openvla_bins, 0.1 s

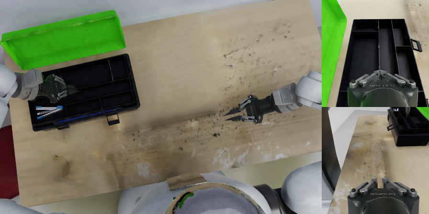R 218 35 1232, -73 27 63, -19 -96 20, 13. L -287 -57 1287, 58 2 81, 23 95 -19, 2. Camera 1343, 0 -20 -98

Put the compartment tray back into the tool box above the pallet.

128 128 128 128 128 128 31 128 128 130 128 128 128 0
